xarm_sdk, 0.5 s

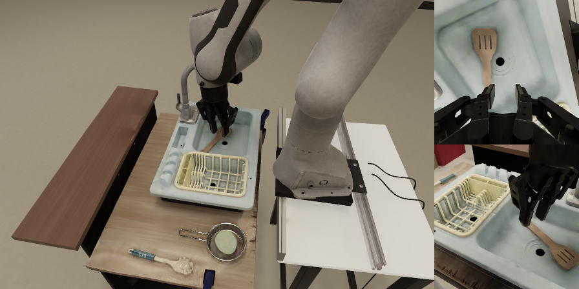R 244 -71 108, -14 14 -98, -89 41 19, 32. Camera 156 559 688, 10 -69 -71, -99 -16 1
arm.set_servo_cartesian([243.7, -71.1, 108.4, 169.1, 3.5, -115.6])
arm.set_gripper_position(320)

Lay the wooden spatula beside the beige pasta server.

arm.set_servo_cartesian([249.3, -95.4, 96.6, 172.6, 4.9, -115.5])
arm.set_gripper_position(317)
